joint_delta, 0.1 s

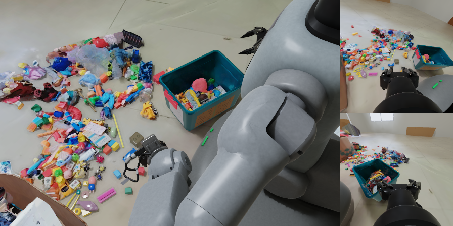R joints -88 76 79 96 -4 -8 -68, 305 -465 244, 76 30 -58, 38 -92 2, 97. L joints 38 -11 47 -128 -76 6 -28, 329 175 271, 55 -35 -75, -38 -91 15, 37. Camera -22 559 1202, 32 -48 -82, -83 -56 0

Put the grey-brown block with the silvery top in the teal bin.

L538602513526529404584501
